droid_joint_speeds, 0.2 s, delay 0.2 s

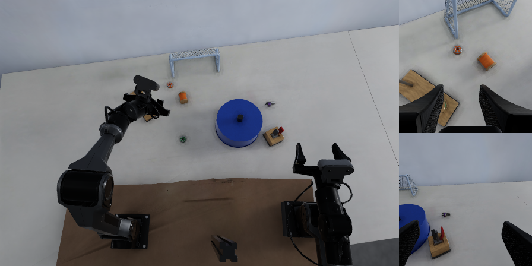R joints -5 1 1 1 17 1, 187 -312 212, 96 -7 -27, -8 -100 -1, 100. L joints -1 99 -58 -35 19 48, 425 183 117, 57 -27 -78, -45 -89 -2, 46. Camera -11 44 991, 33 -1 -95, -7 -100 -1

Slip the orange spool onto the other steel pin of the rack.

[0.00, 0.00, 0.00, 0.00, 0.00, 0.00, 0.00, -0.35, 0.10, -0.12, 1.86, 0.11, -2.26, 0.53]
